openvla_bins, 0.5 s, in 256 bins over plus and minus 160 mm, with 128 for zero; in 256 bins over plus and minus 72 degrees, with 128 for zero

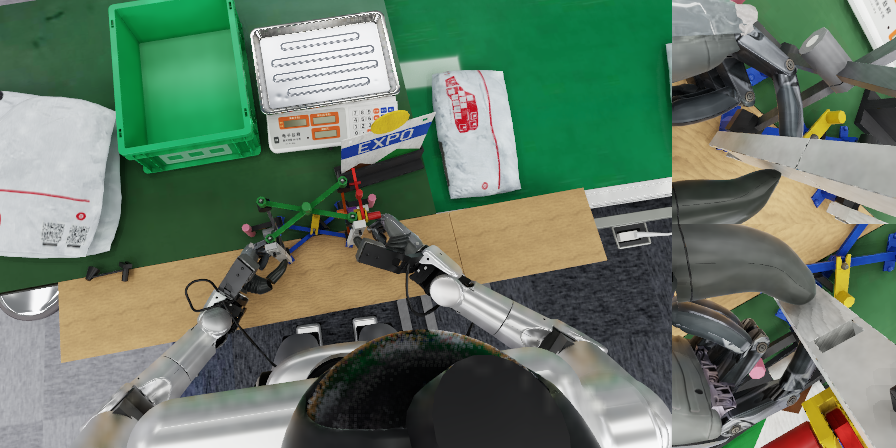R 41 22 867, -86 20 47, -5 -95 32, 13, tips 62 144 96, 66 140 131, 26 100 80, 23 99 84, 8 124 87. L -112 71 911, 96 -21 20, 26 91 -31, 13, tips 37 -137 103, 22 -133 143, -11 -109 87, -17 -111 85, -26 -133 88. Camera 1008, 0 -22 -98

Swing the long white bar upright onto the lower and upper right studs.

129 124 130 129 129 128 0 128 128 128 128 128 128 128 128 128 128 128 128 128 128 128 132 128 128 128 128 128 0 128 128 128 128 128 128 128 128 128 128 128 128 128 128 128
